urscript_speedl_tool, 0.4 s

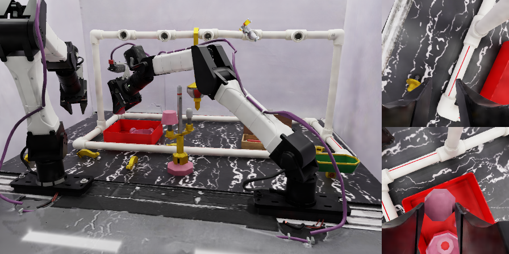R -262 260 1013, -70 55 46, 54 -2 84, 45. L -412 263 999, -16 69 70, 97 -2 24, 37. Camera 383, 0 31 95, 100 0 0

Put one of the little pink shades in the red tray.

speedl(in_tool([-0.102, 0.001, 0.055, -0.01, -0.03, 0.01]), a=5) # right
rq_move(177) # right
speedl(in_tool([0.000, 0.001, 0.000, 0.00, 0.00, 0.00]), a=5) # left
rq_move(152) # left
